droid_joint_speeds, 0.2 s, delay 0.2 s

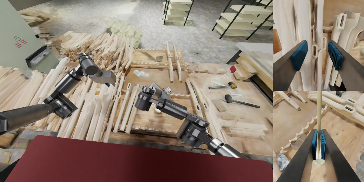R joints 147 -115 20 58 7 -121 -68, 411 -178 208, 41 -53 -74, -79 -61 0, 6. L joints -129 -81 133 -98 -28 103 -50, 473 246 206, 26 -13 -96, 0 -99 14, 40. Torso joints 396. Base. Head 6 54. Camera 59 7 736, 58 6 -81, 10 -100 0

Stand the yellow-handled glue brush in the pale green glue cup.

[-0.01, 0.07, -0.18, -0.04, 0.13, 0.15, 0.12, 1.00, 0.00, 0.00, 0.00, 0.00, 0.00, 0.00, 0.00, 0.46, 0.000, 0.000, 0.000, 0.00, 0.00, 0.00]
